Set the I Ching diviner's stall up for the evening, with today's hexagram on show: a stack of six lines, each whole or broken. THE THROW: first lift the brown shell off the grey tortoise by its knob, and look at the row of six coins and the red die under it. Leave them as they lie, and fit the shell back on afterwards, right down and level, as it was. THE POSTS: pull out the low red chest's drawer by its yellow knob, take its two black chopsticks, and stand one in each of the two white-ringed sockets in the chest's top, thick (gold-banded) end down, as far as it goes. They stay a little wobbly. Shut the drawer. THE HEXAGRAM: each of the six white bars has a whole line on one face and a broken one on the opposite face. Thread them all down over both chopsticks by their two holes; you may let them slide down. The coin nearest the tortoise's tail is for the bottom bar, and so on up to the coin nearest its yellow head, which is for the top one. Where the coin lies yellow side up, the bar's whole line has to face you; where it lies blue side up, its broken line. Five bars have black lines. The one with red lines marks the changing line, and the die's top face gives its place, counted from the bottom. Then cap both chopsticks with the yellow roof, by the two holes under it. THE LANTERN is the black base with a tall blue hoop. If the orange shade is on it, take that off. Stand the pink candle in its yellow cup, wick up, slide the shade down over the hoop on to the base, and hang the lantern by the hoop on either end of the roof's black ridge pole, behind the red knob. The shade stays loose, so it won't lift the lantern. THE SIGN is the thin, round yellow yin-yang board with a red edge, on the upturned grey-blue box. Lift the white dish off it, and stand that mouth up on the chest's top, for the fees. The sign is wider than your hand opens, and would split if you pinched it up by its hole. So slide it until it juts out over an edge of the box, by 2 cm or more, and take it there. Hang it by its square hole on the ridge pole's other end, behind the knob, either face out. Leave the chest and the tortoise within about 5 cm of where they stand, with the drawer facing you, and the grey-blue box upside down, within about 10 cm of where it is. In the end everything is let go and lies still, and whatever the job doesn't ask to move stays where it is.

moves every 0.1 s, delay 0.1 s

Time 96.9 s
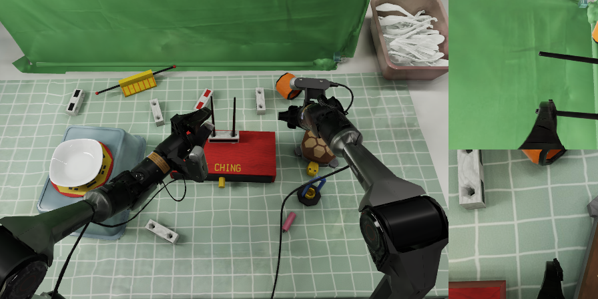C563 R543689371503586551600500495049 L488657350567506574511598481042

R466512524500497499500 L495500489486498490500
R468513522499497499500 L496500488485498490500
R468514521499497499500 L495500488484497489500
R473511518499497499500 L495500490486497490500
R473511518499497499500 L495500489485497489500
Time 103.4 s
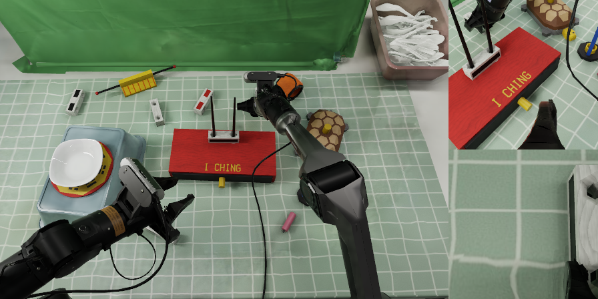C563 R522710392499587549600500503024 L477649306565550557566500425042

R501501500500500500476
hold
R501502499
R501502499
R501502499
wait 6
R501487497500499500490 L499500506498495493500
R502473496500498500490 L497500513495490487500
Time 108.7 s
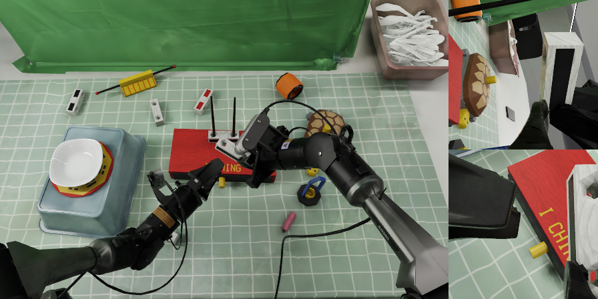C563 R506667330444577531549500587024 L493663325565502576514401491050

L504506501
L504506499
L503506499
L503506499
L503505499
L502503499
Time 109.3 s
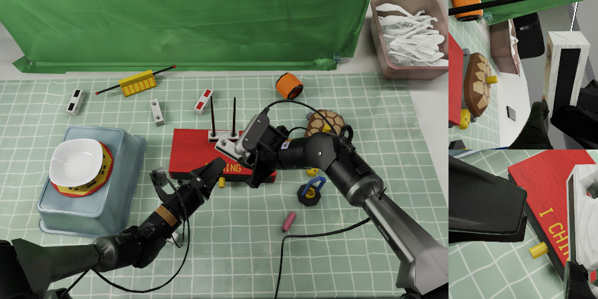C563 R506667330444577531549500587024 L494664325565503576515401491050

L501502500
hold
hold
hold
hold
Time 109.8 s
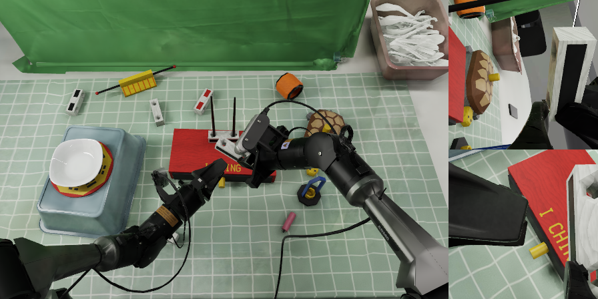C563 R506667330444577531549501587024 L494665325565503576515401492050

L506500508
L511500514
L512500515
L511500513500499500500
L509501511
L507501510
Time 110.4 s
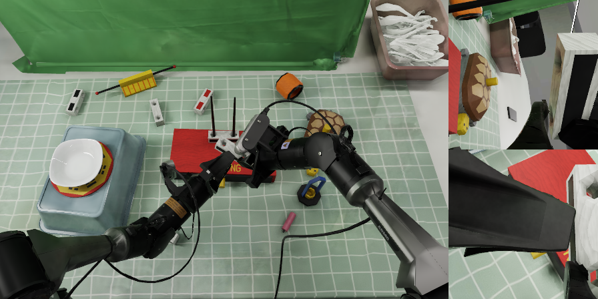C563 R506667330444577531549501587024 L499664330565503576514401491050

L505501509
L503501506
L503501506
L504501506
L504500507
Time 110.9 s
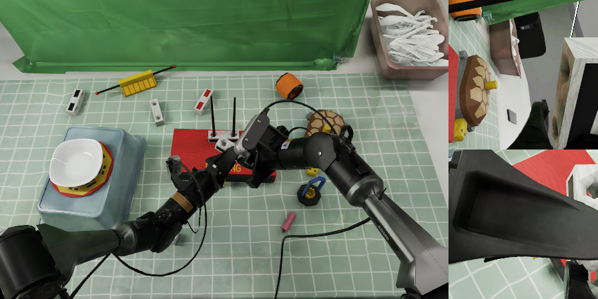C563 R506667330444577531549501587024 L501665333565503576514401492050

L503500506
L501500504
hold
hold
hold
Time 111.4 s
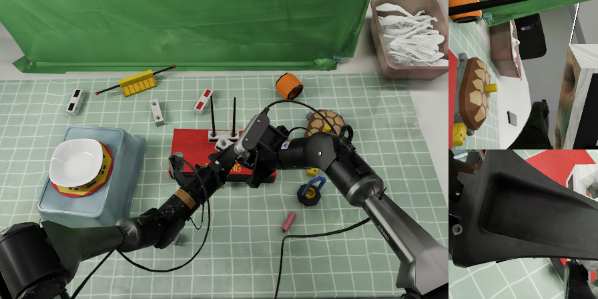C563 R506667330444577531549501587024 L502665334565503576515401492050

L500500500500500501460
L500500500500500501460
L500500500501500501463
L500499500501500501475
L500499500501500501475
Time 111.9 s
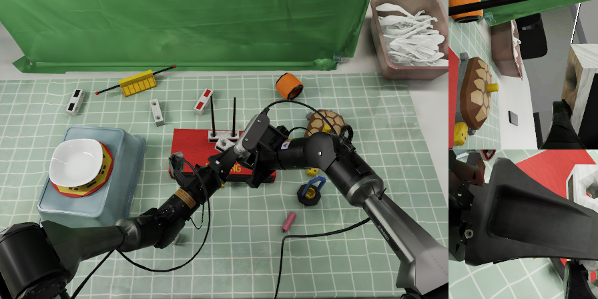C563 R506667330444577531549501587024 L502665334565504576515401492026

L500499500501500501475
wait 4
R500500500500500500528
R500501500500499500528
R500500500500499500522
hold
hold
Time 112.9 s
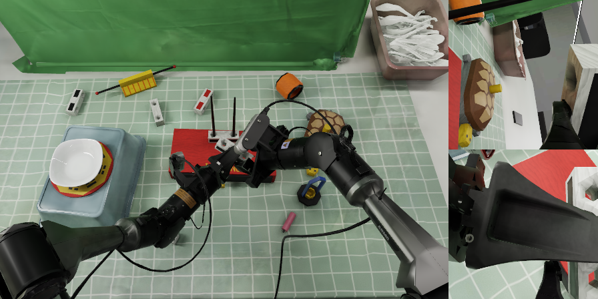C563 R506666330444577531549500587050 L502665334565504576518402490026

hold
hold
hold
hold
R507492496
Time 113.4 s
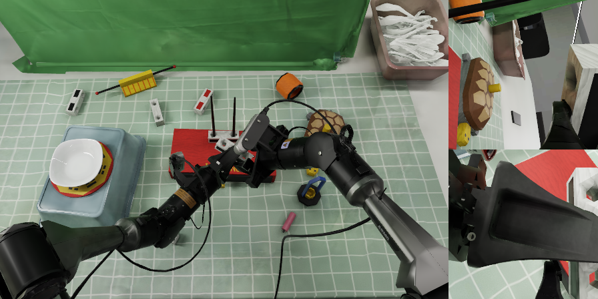C563 R506666330444577531548500588050 L502665334565504576516402492026

R514483492
R520475490
R522472489
R517481493
R510491497
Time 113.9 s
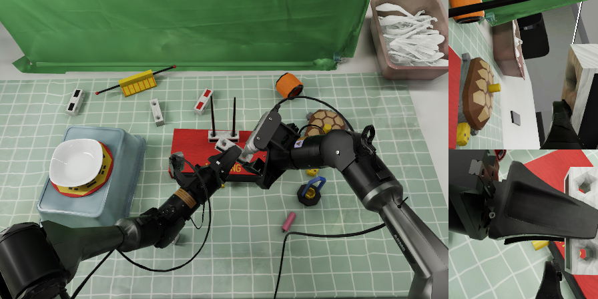C563 R511658326443576530547501588050 L502665334565504576516402492026

R506498500
R505500501
R504500501
R504500501
R503500501
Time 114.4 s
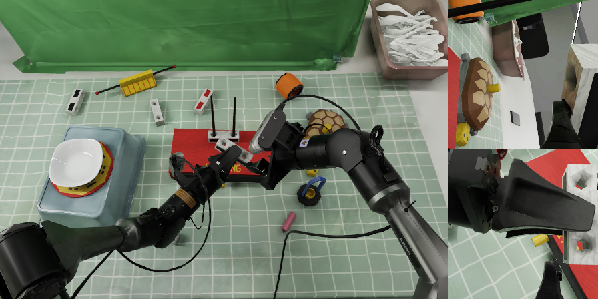C563 R512658326443577530547501588050 L502665334565504576516402491026

R502500500
hold
hold
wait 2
L491497503500497500490
L481493507501494500490
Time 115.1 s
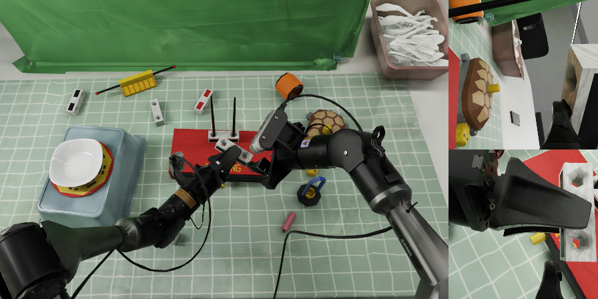C563 R512657326444577530548500588050 L502665334565504576516402491026

L474489510501492500490
L470487512501490500490
L476480514501488499490
L483476517500487499490
L493469524498486496490
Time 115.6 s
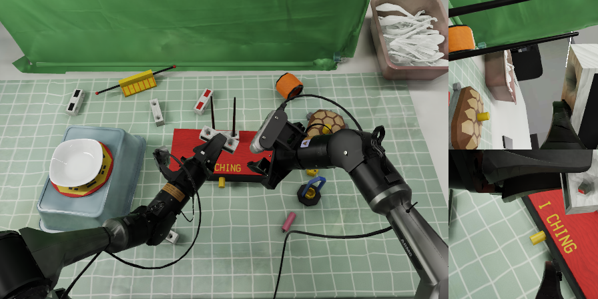C563 R512657326444577530548500588050 L492657340553499585514401491026

L502463528497485493490
L508466530497486491490
L509472531496486491490
L508489528495489494490
L508501524495492496490
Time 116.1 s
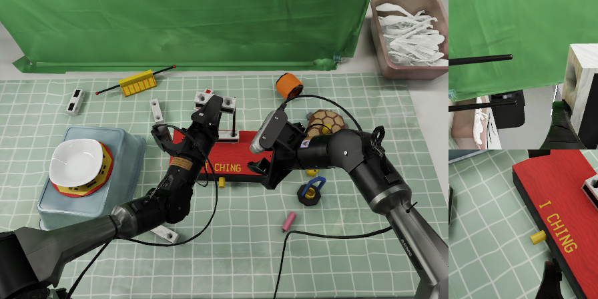C563 R512658326444577530548501588050 L493640353532494594500400494026

L508507515496495499490
L508511512496497500490
L506512510497497501490
L506512509497498501490
L505512508497498501490
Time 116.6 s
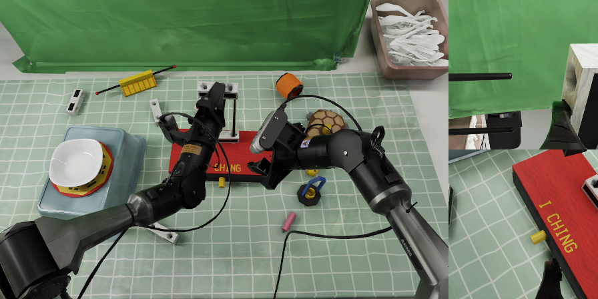C563 R512658326444577530548501588050 L494642359525497597497400498026

L505512507498498501490
L504512507498498502490
L504512507498498502490
L503511506498498502490
L503508504
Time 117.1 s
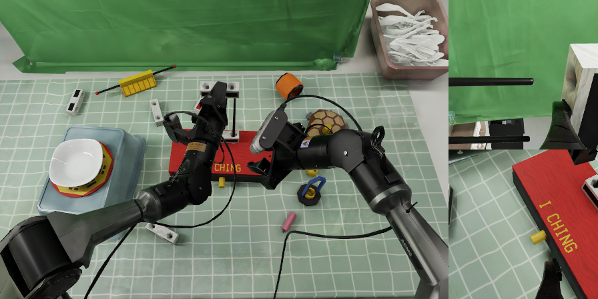C563 R512658326444577530548501588050 L494644361522499598497400500026

L503507502
L503505501
L503505501
L504505501
L503505501
